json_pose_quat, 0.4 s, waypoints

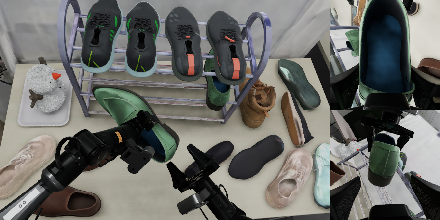R 211 -117 286, 78 61 15, 19 -46 87, 99. L 284 -13 322, 45 -56 -69, -37 59 -72, 84. Camera -3 6 1046, 43 -10 -90, -5 -99 9
{"right": {"position": [0.211, -0.117, 0.286], "rotation": [0.153, 0.424, 0.495, 0.743], "gripper": 0.099}, "left": {"position": [0.284, -0.013, 0.322], "rotation": [0.143, -0.271, 0.879, -0.365], "gripper": 0.084}}

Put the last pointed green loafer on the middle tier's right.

{"right": {"position": [0.206, -0.112, 0.288], "rotation": [0.149, 0.411, 0.503, 0.746]}, "left": {"rotation": [0.144, -0.272, 0.879, -0.365], "gripper": 0.043}}
